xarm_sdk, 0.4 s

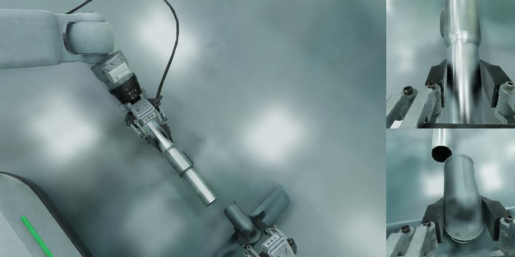R 337 -218 80, 4 74 -67, 100 -5 0, 40. L 330 44 53, -6 -77 -64, -100 7 1, 33. Camera 266 -124 768, 19 21 -96, 74 -67 0
right.set_servo_cartesian([336.6, -218.1, 79.9, 179.9, -47.9, 87.4])
right.set_gripper_position(336)
left.set_servo_cartesian([329.7, 44.5, 53.0, 179.4, -50.4, -93.4])
left.set_gripper_position(278)

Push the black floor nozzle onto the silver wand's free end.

right.set_servo_cartesian([321.2, -212.0, 81.4, 180.1, -49.6, 86.5])
right.set_gripper_position(0)
left.set_servo_cartesian([331.8, 44.6, 56.7, 179.6, -50.6, -93.4])
left.set_gripper_position(0)
